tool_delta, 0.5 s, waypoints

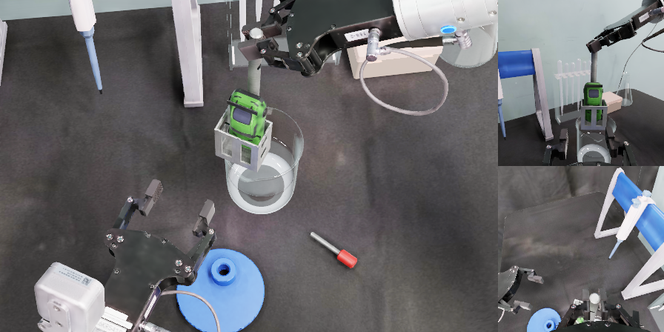R 7 488 371, -86 49 12, 17 6 98, 12. L -68 589 251, 40 2 92, 92 -5 -40, 49. Camera 784, 0 89 45, 100 0 0

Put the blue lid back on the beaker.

R495513484496499494488 L437519483512460498499
